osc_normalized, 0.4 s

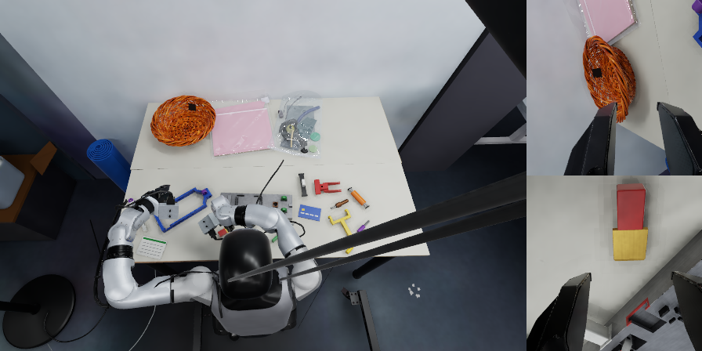R 248 98 64, 0 -1 -100, 86 51 -1, 49. L 313 274 237, 77 -31 -56, -51 22 -83, 24. Camera -104 -33 1046, 49 -1 -87, -5 -100 -2

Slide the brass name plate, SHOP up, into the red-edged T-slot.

[0.000, 0.000, 0.000, 0.006, -0.004, -0.003, -0.22, 0.000, -0.004, -0.005, 0.000, 0.000, 0.000, 0.42]
